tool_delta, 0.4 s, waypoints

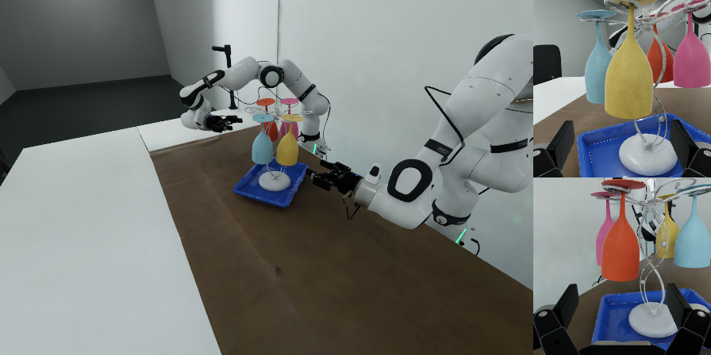R -140 401 997, 89 -11 -44, -44 7 -90, 87. L 159 408 638, -73 -6 69, 68 8 73, 88. Camera 616, 0 58 81, 100 1 0

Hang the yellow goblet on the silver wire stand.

R500499500500500500501 L513507479497500498501
